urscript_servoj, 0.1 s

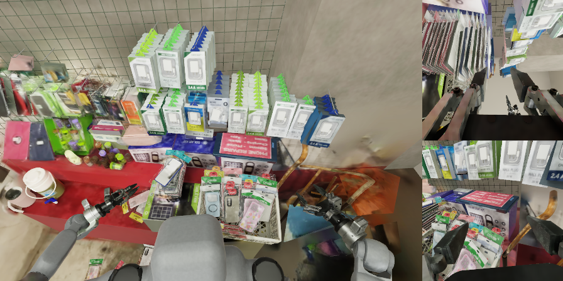R joints -145 57 125 120 80 -16 -49, 302 -457 387, 90 36 -23, 37 -93 1, 88. L joints 156 -8 -97 -99 -139 40 47, 424 315 260, 59 -81 3, -6 0 100, 37. Camera -70 -49 1222, 62 -2 -78, -5 -100 -2
servoj([-2.5322, 0.9996, 2.1741, 2.0944, 1.3917, -0.2799, -0.8631]) # right
rq_move(0) # right
servoj([2.7310, -0.1420, -1.6850, -1.7335, -2.4343, 0.6989, 0.8177]) # left
rq_move(149) # left

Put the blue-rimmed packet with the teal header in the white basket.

servoj([2.7386, -0.1037, -1.6707, -1.7206, -2.4312, 0.6763, 0.8333]) # left
